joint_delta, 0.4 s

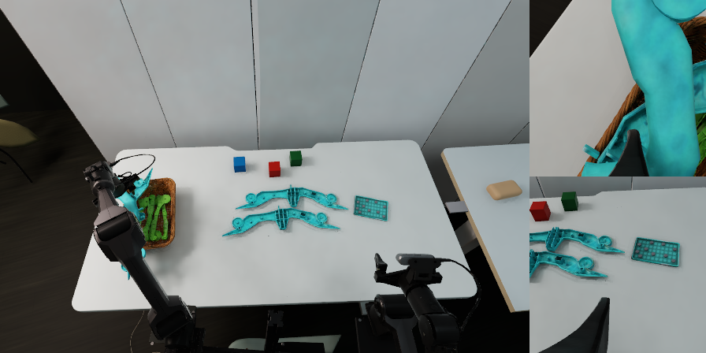R joints -4 -2 -28 -2 65 2, 107 -318 273, 84 -4 -53, -7 -100 -4, 100. L joints 30 126 -106 -3 62 -8, 436 547 149, 19 9 -98, 61 -79 5, 57. Camera -147 49 1095, 56 -2 -83, -6 -100 -2

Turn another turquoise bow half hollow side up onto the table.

L496524480504523436501
